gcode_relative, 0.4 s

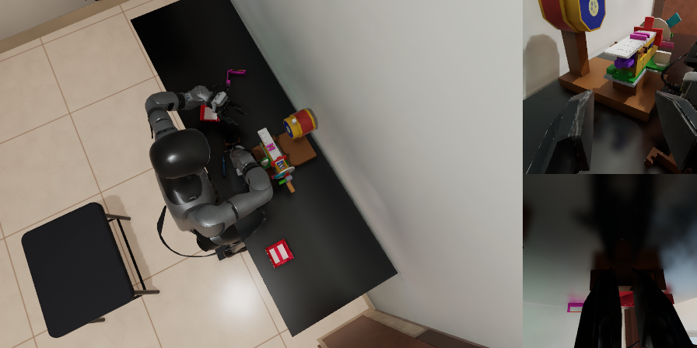R 199 146 13, 9 60 -80, -99 15 0, 11. L 252 200 121, 54 -84 -9, -84 -54 0, 47. Camera 87 -322 1257, 12 25 -96, 90 -44 0

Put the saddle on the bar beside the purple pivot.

T1 G91 G1 X-1.2 Y-0.1 Z24.4 A0.1 B0.1 C0.1 S0.0
T2 G91 G1 X0.0 Y0.0 Z0.0 A0.0 B0.0 C0.0 S47.4
